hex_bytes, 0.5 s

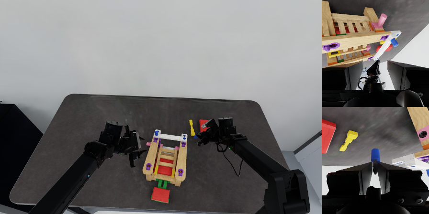R 209 762 470, -52 68 51, -79 -17 -59, 7. L -68 677 365, 65 65 39, -20 -35 92, 43. Camera 886, 1 75 66, 100 -2 0

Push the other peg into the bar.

75395E69A7105CF990FFF4C179F9687645B399A9E2
